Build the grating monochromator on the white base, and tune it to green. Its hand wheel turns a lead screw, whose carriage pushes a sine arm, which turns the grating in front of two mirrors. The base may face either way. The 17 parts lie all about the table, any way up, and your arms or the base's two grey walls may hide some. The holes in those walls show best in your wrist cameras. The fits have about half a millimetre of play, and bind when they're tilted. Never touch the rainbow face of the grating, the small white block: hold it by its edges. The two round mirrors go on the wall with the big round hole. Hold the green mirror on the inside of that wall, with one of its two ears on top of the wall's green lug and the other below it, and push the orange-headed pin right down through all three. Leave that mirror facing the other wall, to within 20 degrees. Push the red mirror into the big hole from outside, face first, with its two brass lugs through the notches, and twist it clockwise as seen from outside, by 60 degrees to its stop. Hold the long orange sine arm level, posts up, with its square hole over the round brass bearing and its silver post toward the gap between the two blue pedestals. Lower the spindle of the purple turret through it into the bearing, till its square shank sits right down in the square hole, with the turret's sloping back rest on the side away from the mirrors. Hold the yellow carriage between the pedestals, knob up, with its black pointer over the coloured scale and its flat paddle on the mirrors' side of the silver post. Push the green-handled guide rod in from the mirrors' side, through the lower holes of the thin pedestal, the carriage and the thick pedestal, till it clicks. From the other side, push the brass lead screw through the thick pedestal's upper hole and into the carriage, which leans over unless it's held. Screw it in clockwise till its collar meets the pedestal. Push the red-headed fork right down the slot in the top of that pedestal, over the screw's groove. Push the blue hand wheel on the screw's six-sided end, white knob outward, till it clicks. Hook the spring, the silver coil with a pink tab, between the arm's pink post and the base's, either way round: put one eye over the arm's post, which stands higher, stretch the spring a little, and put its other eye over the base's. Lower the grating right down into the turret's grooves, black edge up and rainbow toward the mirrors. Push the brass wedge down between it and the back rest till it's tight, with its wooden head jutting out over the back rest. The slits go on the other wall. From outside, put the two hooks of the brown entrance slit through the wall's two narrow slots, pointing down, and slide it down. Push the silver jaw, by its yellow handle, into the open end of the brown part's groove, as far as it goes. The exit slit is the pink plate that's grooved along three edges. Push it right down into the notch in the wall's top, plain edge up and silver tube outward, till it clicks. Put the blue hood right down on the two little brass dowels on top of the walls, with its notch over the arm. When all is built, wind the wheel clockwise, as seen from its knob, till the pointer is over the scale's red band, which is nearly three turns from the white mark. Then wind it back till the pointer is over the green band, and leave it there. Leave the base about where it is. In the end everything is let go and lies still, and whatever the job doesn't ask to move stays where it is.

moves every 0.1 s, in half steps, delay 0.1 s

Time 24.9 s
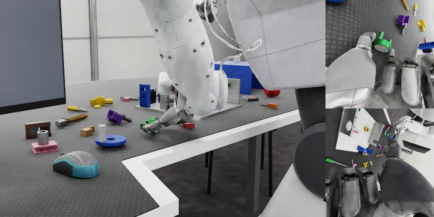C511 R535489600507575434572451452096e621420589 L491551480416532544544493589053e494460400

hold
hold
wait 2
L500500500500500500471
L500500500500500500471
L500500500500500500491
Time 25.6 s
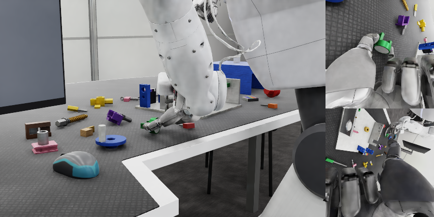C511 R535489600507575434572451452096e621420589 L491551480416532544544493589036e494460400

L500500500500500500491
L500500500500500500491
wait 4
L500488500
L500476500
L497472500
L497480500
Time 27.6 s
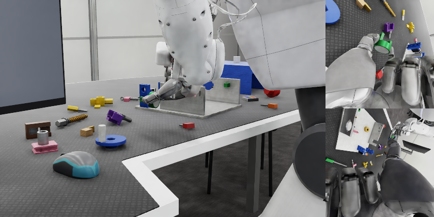C511 R535489600507575434572451452096e621420589 L491535481417531547548494587036e497447394

L497472506500508506490
L494472506500508506490
L496472504501510504490
L496474504501508504490
L494474508500512508490
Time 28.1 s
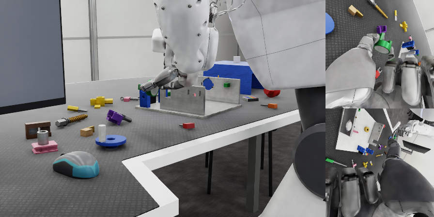C511 R535489600507575434572451452096e621420589 L490528482420527554555496583036e499441392

L494474511499516510490
L493474510500516511490
L494478508501514510490
L494478511500518511490
L491478514499524516490
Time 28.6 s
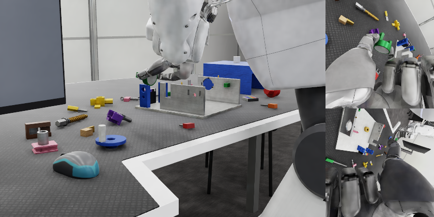C511 R535489600507575434572451452096e621420589 L488521485427520565567501575036e501437390

L491482511500520514490
L491484514500522517490
L490482518499528521490
L494488511499516513490
L494492511499516513490
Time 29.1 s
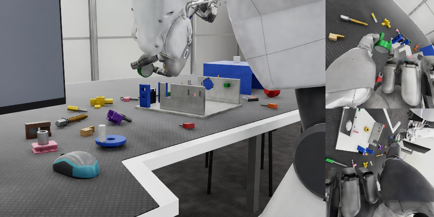C511 R535489600507575434572451452096e621420589 L486517489440511579580513559036e502436389

L491490517499526521490
L490488518499528524490
L490490518497528525490
L490492518497528525490
L491492520497526525490
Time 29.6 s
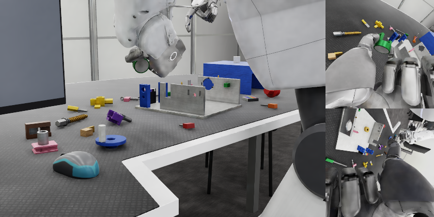C511 R535489600507575434572451452096e621420589 L484514494459503591587532539036e501437390

L491494520498526527490
L490494518498526527490
L491494517498526527490
L493496518498526527490
L493498518500524528490
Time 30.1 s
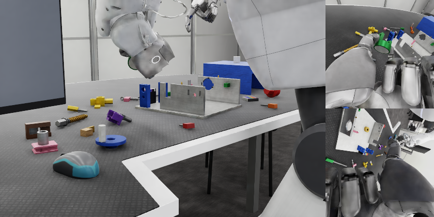C511 R535489600507575434572451452096e621420589 L481512499482497598583554516036e499440392

L493496518500524528490
L491496517500524528490
L491498517500524528490
L493498518500524528490
L493498518501522530490
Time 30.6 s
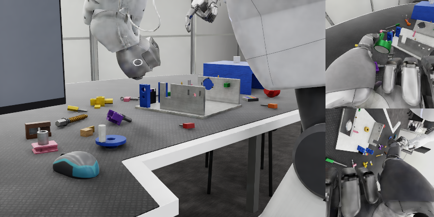C511 R535489600507575434572451452096e621420589 L480512503506496600567575499036e496444394

L491498517501522530490
L493498516501522530490
L493498516501524530490
L491498517501524530490
L491498517503524528490
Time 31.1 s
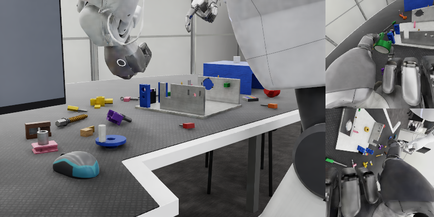C511 R535489600507575434572451452096e621420589 L478511508526500596541591489036e494447397

L491496517503524528490
L491496517501524530490
L491496517503524531490
L491496517504522530490
L494498517504522530490
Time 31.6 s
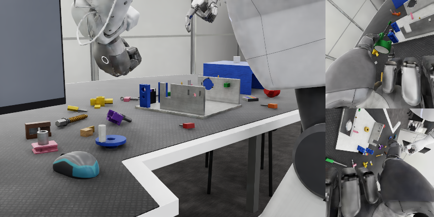C511 R535489600507575434572451452096e621420589 L476511512545508589511598486036e491448401

L494498517506522531490
L493498516506520531490
L493500516506520531490
L493500516506522531490
L493500516507522530490e486492520
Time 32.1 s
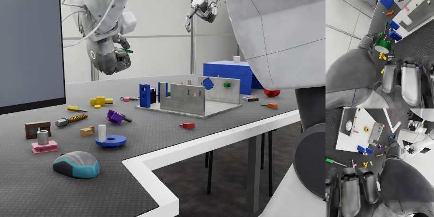C511 R535489600507575434572451452096e621420589 L475512516558520579479597491036e488450405

L493500516507522530490e486490520
L491496517506522531490
L494502514506522528490
L494502514507522530490
L494502514507522530490
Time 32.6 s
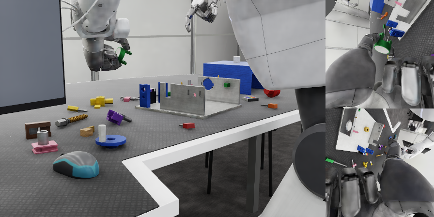C511 R535489600507575434572451452096e621420589 L474512519566533568452588504036e486449409

L493502516507522530490
L493504516507524530490
L494504514507524527490
L494504514507522527490
L494504514507524530490
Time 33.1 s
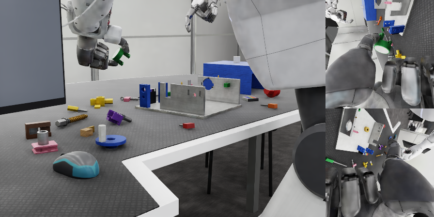C511 R535489600507575434572451452096e621420589 L472514523568547556433571521036e483449414

L494506514506524528490
L494508514506524528490
L496508516506524528490
L496508516507524527490
L494508514507526527490e489490525
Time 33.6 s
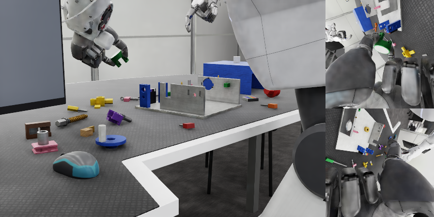C511 R535489600507575434572451452096e621420589 L470516526564563544423549541036e481450419

L493510513506526528490e490490527
L493510516506524528490
L494516514504524527490
L494516514504526527490
L493518516504526527490
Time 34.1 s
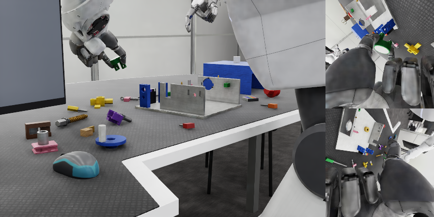C511 R535489600507575434572451452096e621420589 L468520529555577533426527561036e479449425

L493522516504526527490
L496524513501524524490
L497524511501522521490
L497520511501518516490
L499524507501514513490
